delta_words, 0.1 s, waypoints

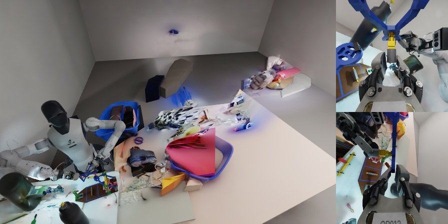R -748 1297 770, 91 38 13, 35 -57 -74, 10. L -714 1344 846, -30 -18 -94, -56 -76 32, 25. Camera 1658, 0 62 78, 100 0 0

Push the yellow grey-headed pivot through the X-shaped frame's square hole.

R right 0 tipaway 0 close 10 L right 5 up 8 near 9 tipaway 0 close 25
